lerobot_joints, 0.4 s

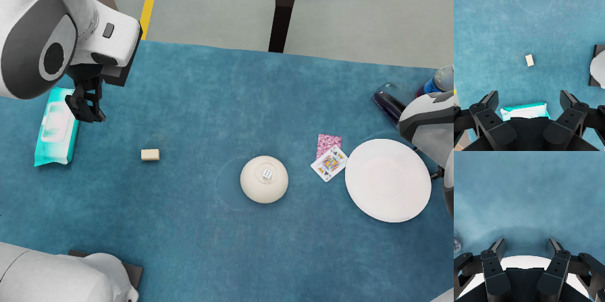R joints -6 23 -13 -137 14 159 -24, 458 -428 14, -1 -1 -100, -79 -61 1, 60. L joints 1 -41 -1 -154 -1 112 44, 326 250 309, -2 0 -100, -100 -2 2, 85. Camera 81 -21 891, 31 8 -95, 24 -97 0
{"right_j1.pos": -6.1, "right_j2.pos": 23.3, "right_j3.pos": -13.0, "right_j4.pos": -137.4, "right_j5.pos": 13.5, "right_j6.pos": 159.3, "right_j7.pos": -23.6, "right_grip.pos": 71, "left_j1.pos": 0.6, "left_j2.pos": -40.7, "left_j3.pos": -0.6, "left_j4.pos": -153.7, "left_j5.pos": -0.5, "left_j6.pos": 112.2, "left_j7.pos": 44.0, "left_grip.pos": 100}

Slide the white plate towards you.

{"right_j1.pos": -2.2, "right_j2.pos": 17.9, "right_j3.pos": -11.7, "right_j4.pos": -144.5, "right_j5.pos": 11.1, "right_j6.pos": 161.5, "right_j7.pos": -26.6, "right_grip.pos": 71, "left_j1.pos": 0.6, "left_j2.pos": -40.7, "left_j3.pos": -0.6, "left_j4.pos": -153.7, "left_j5.pos": -0.5, "left_j6.pos": 112.2, "left_j7.pos": 44.0, "left_grip.pos": 100}
